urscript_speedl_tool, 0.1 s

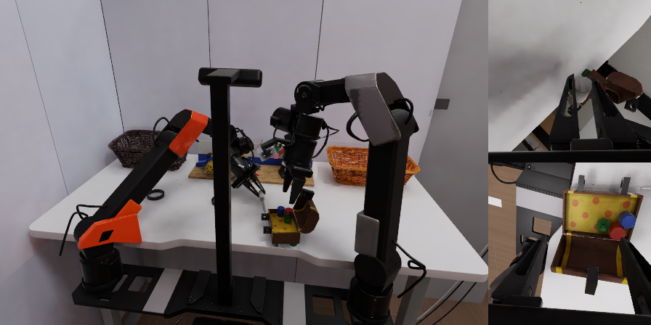R 114 385 673, -22 97 -14, -5 13 99, 74. L 56 487 854, 64 58 -50, 70 -71 7, 15. Camera 520, 0 41 91, 100 -1 0

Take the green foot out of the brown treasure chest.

speedl(in_tool([0.021, -0.049, 0.025, -0.23, -0.02, -0.56]), a=5) # right
rq_move(162) # right
speedl(in_tool([0.000, 0.000, 0.000, 0.00, 0.00, 0.00]), a=5) # left
rq_move(255) # left
